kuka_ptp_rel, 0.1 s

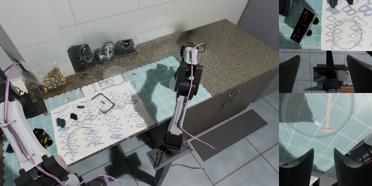R joints -41 120 105 -69 2 18, 305 -486 101, 6 -11 -99, -86 -51 0, 36. L joints 11 86 109 -86 5 9, 277 279 305, 47 2 -88, 3 -100 0, 87. Camera -218 61 901, 55 -28 -79, -45 -89 0

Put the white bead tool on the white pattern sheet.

R: PTP_REL {A1 -0.04, A2 0.40, A3 0.15, A4 -0.05, A5 0.16, A6 0.09}
R: GRIP(35.7)
